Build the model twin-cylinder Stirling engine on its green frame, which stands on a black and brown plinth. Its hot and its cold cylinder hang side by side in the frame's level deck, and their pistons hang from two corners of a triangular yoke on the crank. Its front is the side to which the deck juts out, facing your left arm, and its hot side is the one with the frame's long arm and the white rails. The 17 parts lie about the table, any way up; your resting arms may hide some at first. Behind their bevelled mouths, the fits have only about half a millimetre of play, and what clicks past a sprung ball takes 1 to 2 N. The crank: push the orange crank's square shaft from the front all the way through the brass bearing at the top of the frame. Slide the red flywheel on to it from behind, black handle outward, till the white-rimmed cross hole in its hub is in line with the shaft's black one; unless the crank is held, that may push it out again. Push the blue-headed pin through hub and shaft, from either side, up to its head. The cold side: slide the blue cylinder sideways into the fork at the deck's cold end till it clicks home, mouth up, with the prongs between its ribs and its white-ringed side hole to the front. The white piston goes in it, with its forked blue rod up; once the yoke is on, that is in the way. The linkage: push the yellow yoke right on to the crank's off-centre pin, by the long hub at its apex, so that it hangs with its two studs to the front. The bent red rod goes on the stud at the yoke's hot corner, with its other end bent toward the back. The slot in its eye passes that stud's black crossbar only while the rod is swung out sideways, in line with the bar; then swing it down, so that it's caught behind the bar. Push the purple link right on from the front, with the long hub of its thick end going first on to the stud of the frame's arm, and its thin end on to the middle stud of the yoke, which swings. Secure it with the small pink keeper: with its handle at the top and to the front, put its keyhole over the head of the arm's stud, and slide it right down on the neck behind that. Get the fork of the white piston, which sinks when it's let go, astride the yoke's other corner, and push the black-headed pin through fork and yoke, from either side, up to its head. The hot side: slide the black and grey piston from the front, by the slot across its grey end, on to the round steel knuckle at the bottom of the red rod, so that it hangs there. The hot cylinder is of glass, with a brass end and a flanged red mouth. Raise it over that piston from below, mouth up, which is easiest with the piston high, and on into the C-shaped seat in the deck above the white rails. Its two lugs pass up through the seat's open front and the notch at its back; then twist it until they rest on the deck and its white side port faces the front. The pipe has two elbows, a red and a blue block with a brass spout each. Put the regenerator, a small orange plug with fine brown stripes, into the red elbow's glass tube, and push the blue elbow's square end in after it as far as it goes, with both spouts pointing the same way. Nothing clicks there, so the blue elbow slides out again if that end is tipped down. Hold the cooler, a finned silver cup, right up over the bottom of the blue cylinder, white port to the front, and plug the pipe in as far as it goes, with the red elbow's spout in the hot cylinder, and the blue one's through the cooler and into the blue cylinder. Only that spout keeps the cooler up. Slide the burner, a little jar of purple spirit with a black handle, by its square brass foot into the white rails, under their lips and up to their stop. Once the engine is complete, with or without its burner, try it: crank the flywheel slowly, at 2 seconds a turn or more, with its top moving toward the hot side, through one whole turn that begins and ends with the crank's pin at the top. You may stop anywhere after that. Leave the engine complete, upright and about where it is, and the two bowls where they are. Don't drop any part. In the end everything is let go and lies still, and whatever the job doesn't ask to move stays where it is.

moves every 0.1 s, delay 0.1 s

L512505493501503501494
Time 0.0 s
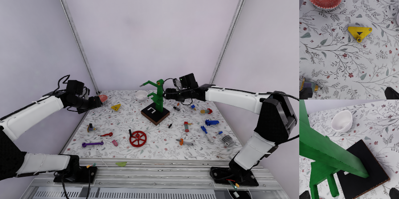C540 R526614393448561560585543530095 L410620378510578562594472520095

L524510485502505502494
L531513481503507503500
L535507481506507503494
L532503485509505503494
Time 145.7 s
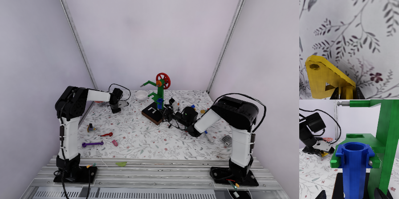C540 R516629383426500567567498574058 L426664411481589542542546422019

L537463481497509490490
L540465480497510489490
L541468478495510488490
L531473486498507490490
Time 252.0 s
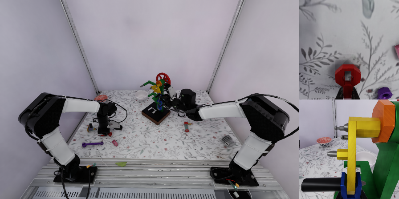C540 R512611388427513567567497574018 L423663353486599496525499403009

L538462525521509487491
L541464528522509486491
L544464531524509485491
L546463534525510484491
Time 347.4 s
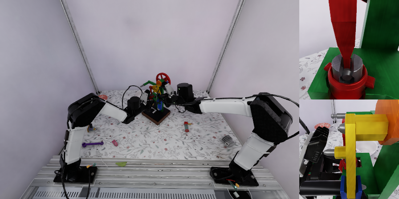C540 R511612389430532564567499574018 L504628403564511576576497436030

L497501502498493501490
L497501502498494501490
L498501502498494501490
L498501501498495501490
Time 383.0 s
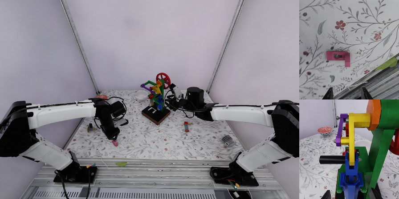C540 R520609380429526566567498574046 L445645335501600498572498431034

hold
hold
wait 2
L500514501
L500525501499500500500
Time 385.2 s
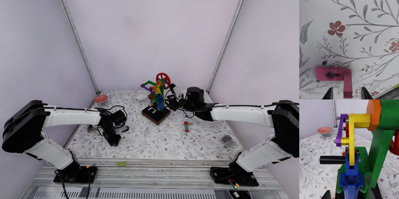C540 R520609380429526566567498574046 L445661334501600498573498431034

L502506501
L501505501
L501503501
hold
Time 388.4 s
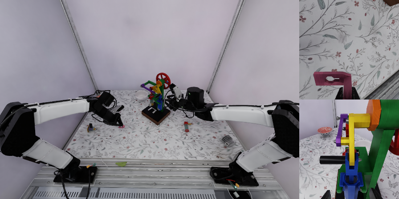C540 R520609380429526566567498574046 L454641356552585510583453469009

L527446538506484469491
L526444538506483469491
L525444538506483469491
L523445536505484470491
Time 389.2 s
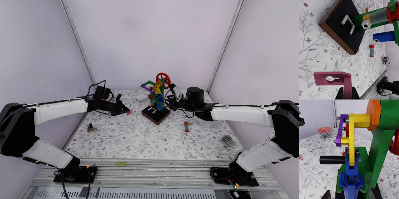C540 R520609380429526566567498574046 L464625374575557534562422492009

L520447534506484470491
L519449534506484471491
L518451535505484471491
L518452533505484472491
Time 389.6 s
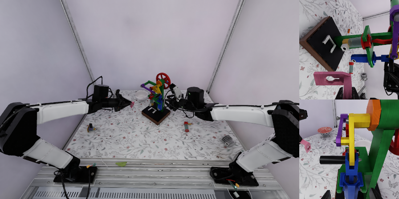C540 R520609380429526566567498574046 L468616383579538548544410499009

L517451533505483471491
L516449532505483471491
L515448532506482471491
L514446532506482471491
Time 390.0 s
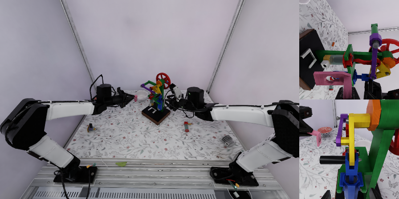C540 R520609380429526566567498574046 L473610391577523560525403505009

L513441533507482470491
L509442526509486475491
L504446518510491481491
L501454509509495486491
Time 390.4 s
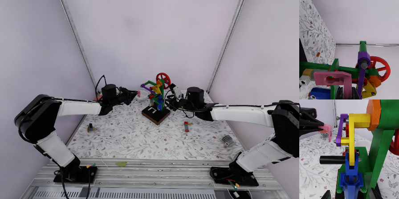C540 R520609380429526566567498574046 L476606399570511571507401508009

L501459506508497490491
L502463504508498491491
L503464504508499492491
L503468502508500493491
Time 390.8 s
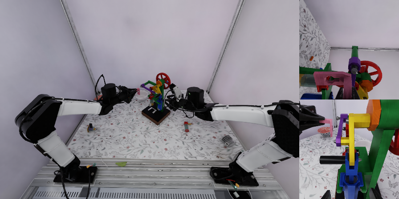C540 R520609380429526566567498574046 L476602400568506574502400506009

L503478500505500495491
L502490499503501498491
L501497499
hold
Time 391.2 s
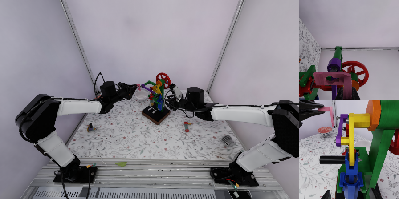C540 R520609380429526566567498574046 L477595401567498574496400501009

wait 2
L501501501
L503501503
L505501504
L506503504499501500491
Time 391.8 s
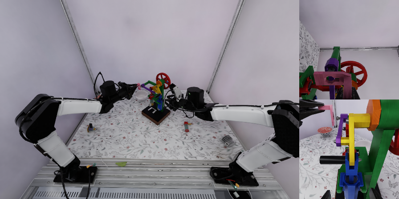C540 R520609380429526566567498574046 L477594401567497574496400500009

L506508503
L505511502
L504510501
L503508501
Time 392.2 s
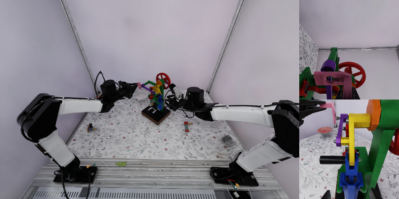C540 R520609380429526566567498574046 L477593402568496574495400499009

L503507500
L503507500
L502505500
L501503500
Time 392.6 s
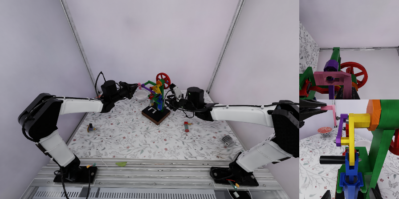C540 R520609380429526566567498574046 L478595402568497573496400500009

hold
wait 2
L501500501
L502500501
L503501502
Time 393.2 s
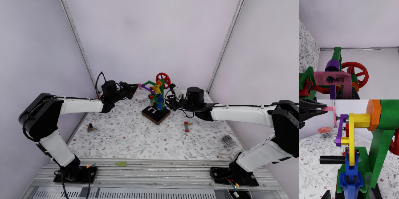C540 R520609380429526566567498574046 L478595402568497573496400501009

L504501502
L504501502
L504500502500501501491
L503500502
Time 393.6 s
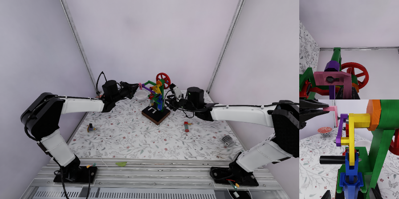C540 R520609380429526566567498574046 L479595403568497573496400501009

L502501501
hold
hold
hold
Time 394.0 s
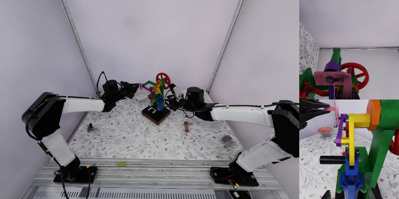C540 R520609380429526566567498574046 L480595403568497573496400501009

L501502501
L501503502500499500491
L502505503
L502507503
L502508502
L501508502500499501491
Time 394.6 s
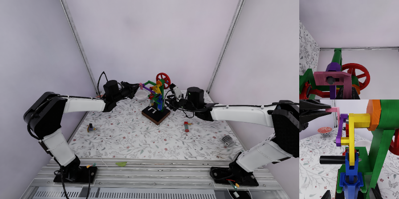C540 R520609380429526566567498574046 L480596404568498573496400501009

L500508501
L500509501
L500509501
L500509501
L500509501
L500509501
L500509501
L500509501
L500509501
L500509501
L500509501
L500509501
L500509501
L500509501
L500509501
L499507500
L499505500
L499507499
L499509499499499501491
L499509499
L499509499
L499509499
L499509499
L499509499
L499509499
L499509499
L499509499
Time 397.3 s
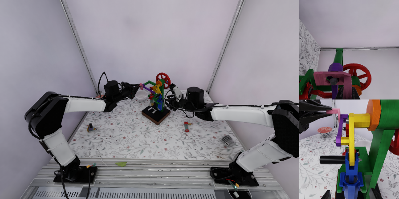C540 R520609380429526566567498574046 L480597404568498573496400501009

L499508499
L499505500
L499505500
L499505500
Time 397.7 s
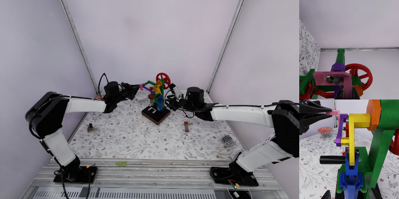C540 R520609380429526566567498574046 L480597404568497573496400501009

L499505500
L499504500
L499504500
L499505500
L499504500
L499504500
L499504500
L500502500500500501509
L500500501500500500500
L500500501500500500540
L500500501500500499540
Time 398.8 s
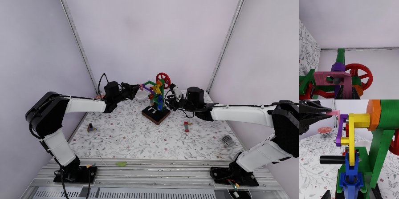C540 R520609380429526566567498574046 L480598404568498573496400501016

L500496501501500499533
L500490501502500498508
L500487502503500497505
L500486501503500497500
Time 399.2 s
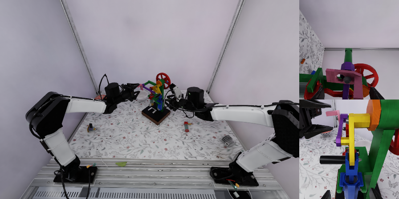C540 R520609380429526566567498574046 L480601404568501574498400503055

L500486502503500497500
L500486501503500497500
L497486498503500497500
L493487495503500497500
L489488490503500497500
L486489484503500498500
L480488476503502499500
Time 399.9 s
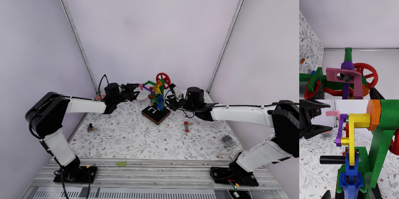C540 R520609380429526566567498574046 L479601403568501573498400503056

L475485471503503500500
L478486472504508506500
L484491475504512511500
L491501477502517517500
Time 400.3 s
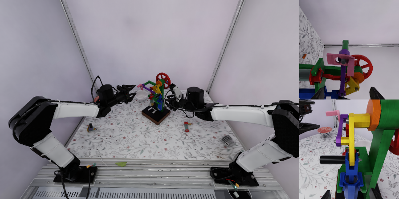C540 R520609380429526566567498574046 L474598395571500571499400501056

L494513476500519521500
L496515475499521523500
L496510474501522522500
L495506474502522521496
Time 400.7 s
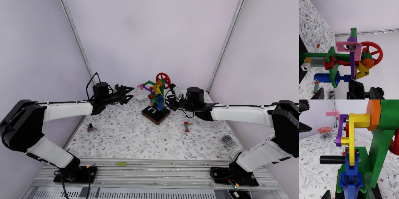C540 R520609380429526566567498574046 L472601390580513559516401500056

L493508473502522521500
L492512472501522522500
L491514471501523522500
L490515471501523522500
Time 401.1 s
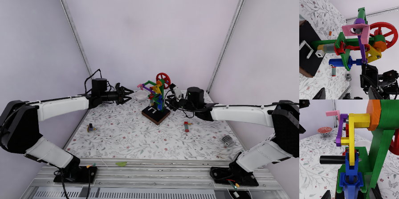C540 R520609380429526566567498574046 L471603385586529543534406494053

L488518471500523522500
L487524472499522522500
L486530472497522522500
L485531472496521521495
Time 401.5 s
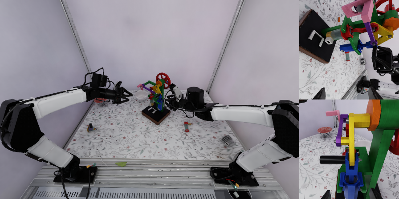C540 R520609380429526566567498574046 L469605380585544528550415482053

L485526474496520519495
L486520476496517516500
L489514481496512511500
L490512483496510509500
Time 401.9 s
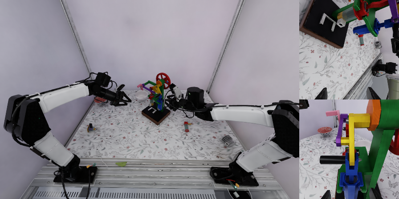C540 R520609380429526566567498574046 L466611375580559513560425473048

L490511486497508508500
L490510488498508509500
L490510488498508509500
L490510489498508510500
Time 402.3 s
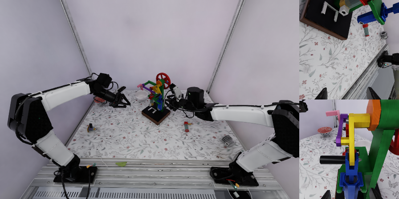C540 R520609380429526566567498574046 L465614372577564506562429468048

L491509490497507508500
L493507491497504506500
L494505491497503504500
L495502493497501503500
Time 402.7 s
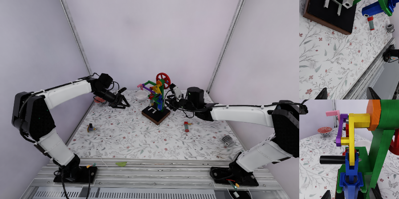C540 R520609380429526566567498574046 L464616371573568503565432465048

L496502493497501503500
L496501494497501502500
L497501494497501502500
L498500495
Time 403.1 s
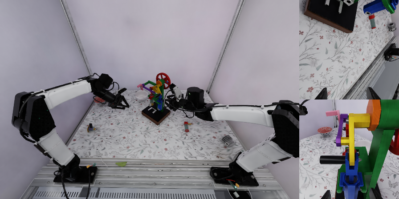C540 R520609380429526566567498574046 L463616370572569501565433465048

L498500497
hold
hold
hold
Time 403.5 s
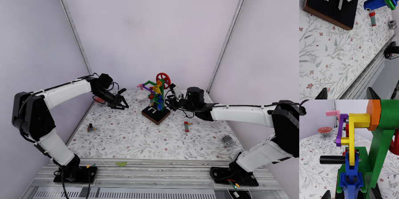C540 R520609380429526566567498574046 L462616369571570500566433466048

hold
hold
L500499502
hold
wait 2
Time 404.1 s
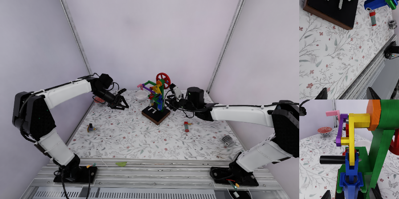C540 R520609380429526566567498574046 L462616369571570499566433466048

L495506497501505506500
L490513493501511511500
L485518488501515516500
L481523483500518519500
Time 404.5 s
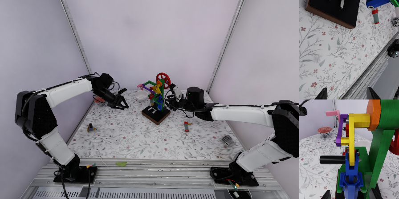C540 R520609380429526566567498574046 L461618370568573498567437462048

L479524479499520521500
L477523479499521522500
L476523480499522522495
L476522478499522522495
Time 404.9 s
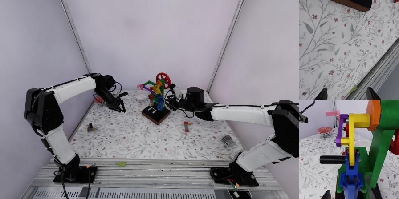C540 R520609380429526566567498574046 L456624367552584488570449450047

L474521479499522523495
L473520479499522523500
L471519481499522523500
L470518483498522523500
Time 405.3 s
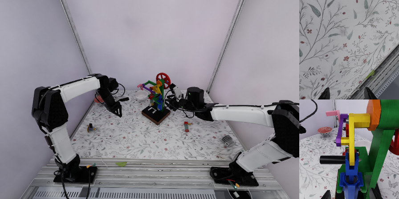C540 R520609380429526566567498574046 L449630364532593481568464436042

L468517485498522524500
L467516486498523524500
L465514487499523524500
L463513488498523524500
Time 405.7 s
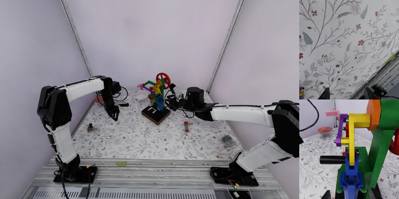C540 R520609380429526566567498574046 L442635362509597478560477423042

L461513488498522524500
L459515487496522525500
L457514487495522526495
L456512489496522526495
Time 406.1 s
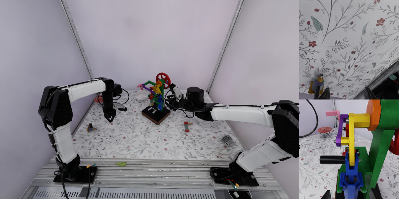C540 R520609380429526566567498574046 L433638362487597481548489413041

L454510491496522526495
L453508493496522526500
L455504498498521524500
L459501500499519522500
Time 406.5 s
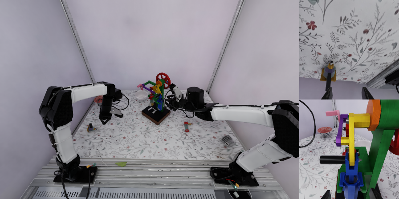C540 R520609380429526566567498574046 L422641361464592483532495405036

L463498501499517519500
L469496501500515516500
L472494500500512514500
L475493499501509512500
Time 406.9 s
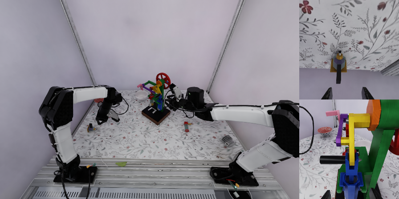C540 R520609380429526566567498574046 L414643362449585489517497402036

L477492498501507510500
L478491497501507509500
L479491496501506509500
L480492496500506509500
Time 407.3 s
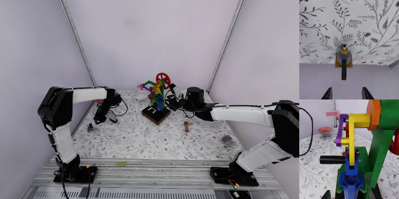C540 R520609380429526566567498574046 L410643363443582493511499401036

L482492496500505508500
L485493495500504507500
L487493494500503506500
L489493493500502505500
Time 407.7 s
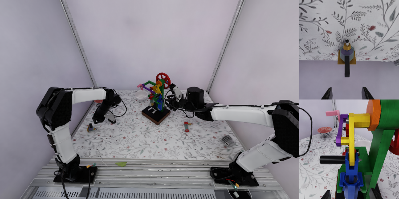C540 R520609380429526566567498574046 L408643364440579495507499400036

L490493492500501504500
L490493492500501504500
L490493492500501504500
L492493493500501504500
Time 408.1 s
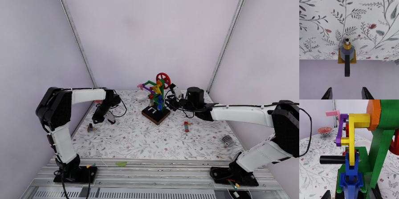C540 R520609380429526566567498574046 L407643364439579496506500400036

L494495495
L496498496
L498500496
L499500497
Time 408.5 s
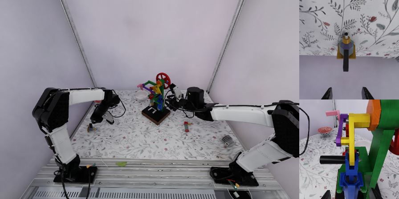C540 R520609380429526566567498574046 L405641363437577497505501400036

L500500498
hold
hold
hold
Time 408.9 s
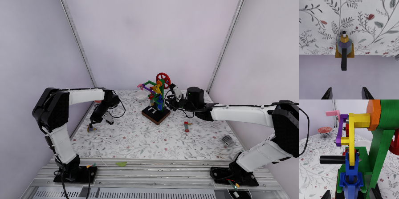C540 R520609380429526566567498574046 L405641362436577497505500400036

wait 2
L492511503501500494500
L484520505501500490500
L480524507502501487500
L486523512504502486500
